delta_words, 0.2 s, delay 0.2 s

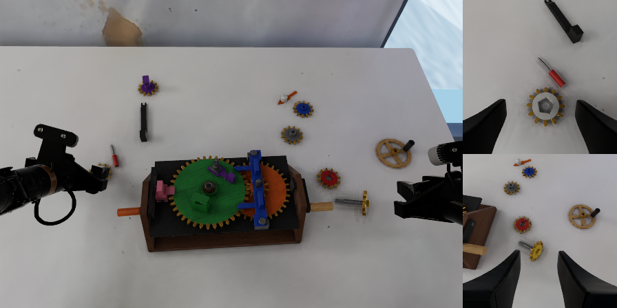R 315 485 241, -14 75 65, 98 0 22, 39. L -296 629 348, 17 77 62, 95 3 -30, 76. Camera 683, 2 85 52, 100 -2 0

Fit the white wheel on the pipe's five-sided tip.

R right 0 tipaway 0 open 1 L right 3 down 5 near 4 tipnear 1 cw 1 tipright 1 open 1
